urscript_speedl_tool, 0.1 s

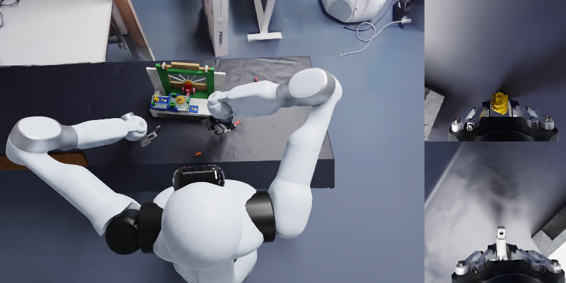R 65 1112 465, 14 98 11, -62 0 79, 16. L -395 1146 501, -28 86 42, -83 0 -56, 27. Camera 1167, -1 94 34, 100 1 0

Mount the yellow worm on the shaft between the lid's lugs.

speedl(in_tool([0.000, 0.000, 0.000, 0.00, 0.00, 0.00]), a=5) # right
rq_move(255) # right
speedl(in_tool([-0.037, 0.011, -0.057, -0.06, -0.04, 0.05]), a=5) # left
rq_move(255) # left
